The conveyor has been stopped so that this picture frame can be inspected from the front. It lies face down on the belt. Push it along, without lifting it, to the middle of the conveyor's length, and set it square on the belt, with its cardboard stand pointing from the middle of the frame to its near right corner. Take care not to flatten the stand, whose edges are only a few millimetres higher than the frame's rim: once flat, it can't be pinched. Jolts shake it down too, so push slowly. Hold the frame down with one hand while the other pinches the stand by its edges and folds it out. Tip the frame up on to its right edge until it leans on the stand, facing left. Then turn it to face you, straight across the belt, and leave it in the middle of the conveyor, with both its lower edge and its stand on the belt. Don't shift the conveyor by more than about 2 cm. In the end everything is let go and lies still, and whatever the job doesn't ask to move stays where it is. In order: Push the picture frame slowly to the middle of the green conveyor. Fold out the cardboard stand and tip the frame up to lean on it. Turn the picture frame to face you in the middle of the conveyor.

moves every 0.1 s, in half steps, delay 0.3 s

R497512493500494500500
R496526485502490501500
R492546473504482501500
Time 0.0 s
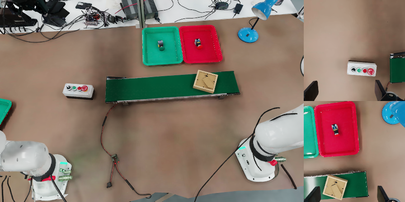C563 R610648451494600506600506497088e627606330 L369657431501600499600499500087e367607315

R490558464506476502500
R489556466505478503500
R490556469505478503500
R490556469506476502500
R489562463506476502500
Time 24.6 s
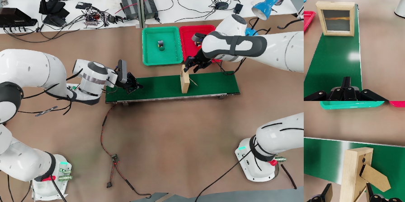C563 R546718405462593498592538514056e622603313 L483732390579561506507500400000e387611316

R503504499495506489500
R501504496498504492500
R503502495
R509502497
R509502494
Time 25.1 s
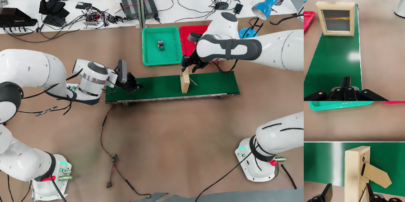C563 R543718405470595498595530507056e620603314 L483732390579561506507500400000e387611316

R506502494
R506502494
R506502494
R506502494
R506502494
R508502496
R506502499
hold
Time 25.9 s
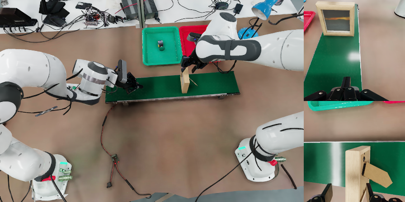C563 R544718404470595498595530507056e620604314 L483732390579561506507500400000e387611316

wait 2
R500506500
R500512500499500497500
R496524502499502497500
R495534504501506496500
R497538505501506496500
R499536504
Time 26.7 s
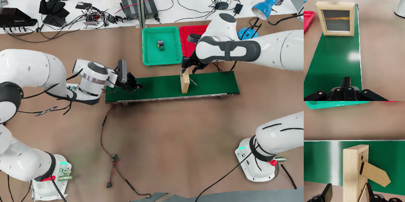C563 R544720404471596498596529506056e620604315 L483732390579561506507500400000e387611316

R505522503501504503500
R512516503501502506500
R521506502501500510500
R523502501499500509500
R524500500499500509500
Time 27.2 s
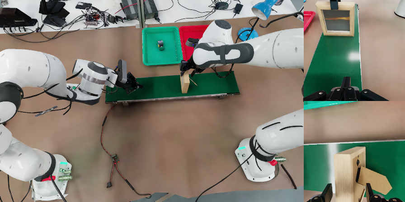C563 R544727405472596499596528503056e619604320 L483732390579561506507500400000e387611316

R519502496500500507500
R514502497500500507500
R513502499
R512502501499500504500
R514502500501500506500
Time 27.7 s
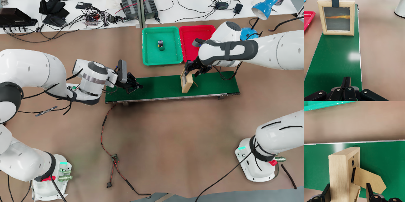C563 R549728405465594498594535503056e620604318 L483732390579561506507500400000e387611316

R510500499
R508500498501500503500
R506500499
R506500499
hold
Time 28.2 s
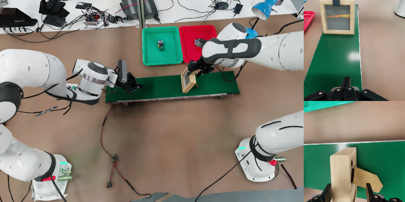C563 R552729405462592499592538503056e621604317 L483732390579561506507500400000e387611316

hold
hold
hold
hold
R500500500499500502460
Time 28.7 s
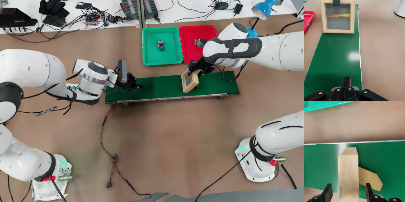C563 R553729405462592499592538503056e621604316 L483732390579561506507500400000e387611316

R500498500499500502460
R500498500500500500460
R500496500500500500460
R497494501500496500466
R496492502500492500470
R489492505500482500470
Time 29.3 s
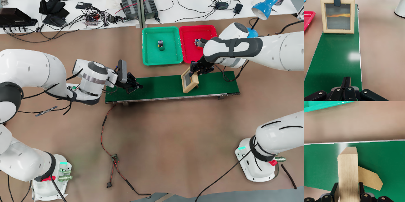C563 R553728405461592498592539503030e621604317 L483732390579561506507500400000e387611316

R484496506500472500470
R478502507500466500490
R477502509500464500490
R478498507498464499490
R477498509498464499490
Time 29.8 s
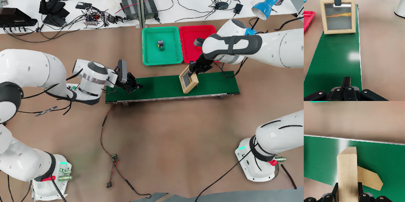C563 R551727405462592492590539518030e621604319 L483732390579561506507500400000e387611316

R477498509500464500490
R477500506500464500490
R477500506498464499490
R476500508498464499490
R476500508500464500490
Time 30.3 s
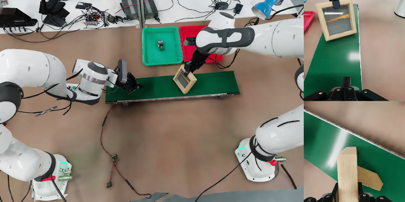C563 R544727406467592479577539550030e618606330 L483732390579561506507500400000e387611316

R475500505500464500490
R473498504500464500490
R474500507498464499490
R477500506498464499490
R475498505500464500490
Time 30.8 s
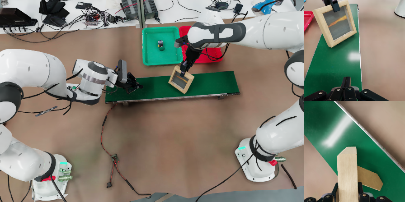C563 R539727406475592470558539572030e615609338 L483732390579561506507500400000e387611316

R473498504500464500490
R473500504501464498490
R475500505499464497490
R475498505500466500490
R485498504500480500490
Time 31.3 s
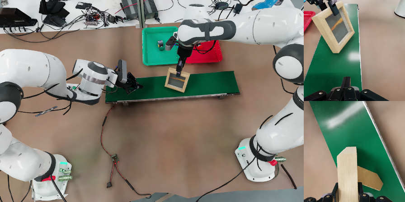C563 R532727406488592463527539588030e611615347 L483732390579561506507500400000e387611316

R488500504500484500490
R489500502501480498490
R482500502499478497490
R488500504498486499490
R492504504500488500490
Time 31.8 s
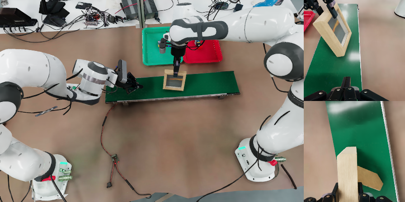C563 R528727406497592461506539592030e607619352 L483732390579561506507500400000e387611316

R491508503500484500490
R491506503501488498490
R494510506
R503510507
R503512507
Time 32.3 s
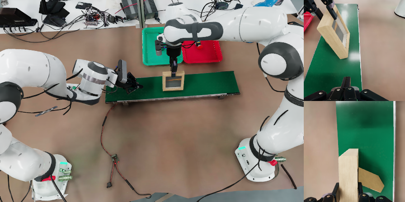C563 R524727406503592460494540592029e604621355 L483732390579561506507500400000e387611316

R503512507
R503512507
R503512507
R503512507
R503512507
R503512507
R503512507
R503512507
R503512507
R503512507
R503512507
R503512507
R503512507
R503512507
R503512507502500501533
R503510507502500501533
R501504510502500501533
R499492509500500500524
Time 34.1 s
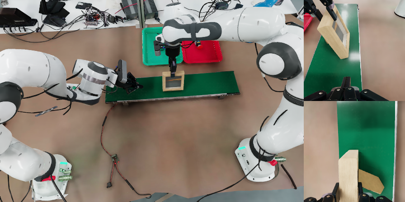C563 R524727406503592460494540591029e604622355 L483732390579561506507500400000e387611316

R498470513501500498516
R500460517501500498507
R499444519
R500434514
R499430512
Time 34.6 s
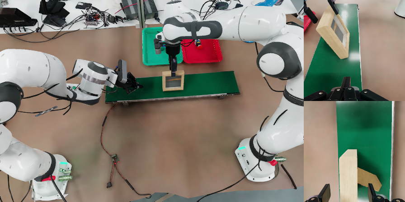C563 R524723408502592461494539592062e604622355 L483732390579561506507500400000e387611316

R499430509
R500450507
R501468506
R499490504
hold
